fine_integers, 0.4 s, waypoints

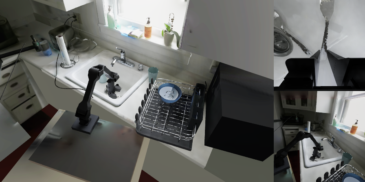R 365 -28 -131, -17 2 -98, -82 -56 13, 16. Camera -546 -543 1000, 67 20 -71, 29 -96 0
36479,-2807,-13129,27126,-14407,-2542,1554

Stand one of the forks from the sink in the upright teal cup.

45293,-4307,-8592,26940,-19239,1929,0
